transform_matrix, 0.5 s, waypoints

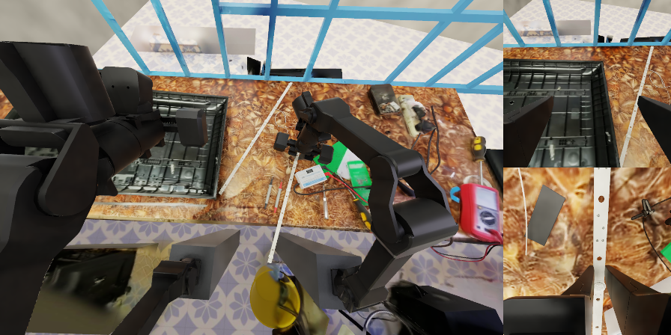R 390 -103 15, -4 1 -100, -25 -97 0, 9. L 354 230 281, 78 0 -63, -1 -100 -1, 86. Camera 156 47 561, 32 2 -95, 6 -100 -1
right matrix: 0.966 -0.253 -0.041 0.390 -0.253 -0.967 0.008 -0.103 -0.041 0.003 -0.999 0.015; gripper: 0.009
left matrix: 0.631 -0.006 0.776 0.354 -0.010 -1.000 0.001 0.230 0.776 -0.009 -0.631 0.281; gripper: 0.086

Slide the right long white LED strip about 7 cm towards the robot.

right matrix: 0.968 -0.247 -0.033 0.391 -0.247 -0.969 0.008 -0.102 -0.034 0.001 -0.999 0.030; gripper: 0.033
left matrix: 0.630 -0.006 0.776 0.354 -0.010 -1.000 0.001 0.230 0.776 -0.008 -0.630 0.281
